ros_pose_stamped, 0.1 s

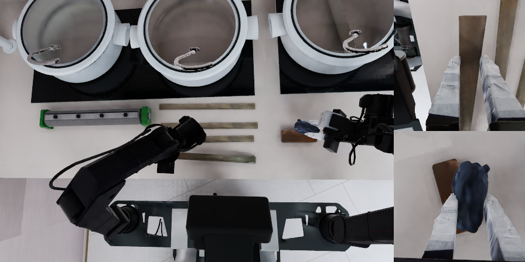R 279 -240 67, 21 69 -69, 95 -30 -1, 29. L 197 178 73, 1 23 -97, 100 -3 1, 21. Camera 149 -2 851, 15 11 -98, 2 -99 -11
right_pose: {position: {x: 0.2790, y: -0.2402, z: 0.0667}, orientation: {x: -0.743, y: -0.540, z: -0.317, w: 0.237}}
right_gripper: {position: 0.0285}
left_pose: {position: {x: 0.1966, y: 0.1778, z: 0.0729}, orientation: {x: -0.714, y: -0.691, z: -0.085, w: 0.078}}
left_gripper: {position: 0.0214}

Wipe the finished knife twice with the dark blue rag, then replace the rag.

right_pose: {position: {x: 0.2317, y: -0.1850, z: 0.0633}, orientation: {x: -0.698, y: -0.584, z: -0.311, w: 0.274}}
right_gripper: {position: 0.0000}
left_pose: {position: {x: 0.1968, y: 0.1781, z: 0.0729}, orientation: {x: -0.714, y: -0.691, z: -0.085, w: 0.078}}
left_gripper: {position: 0.0000}
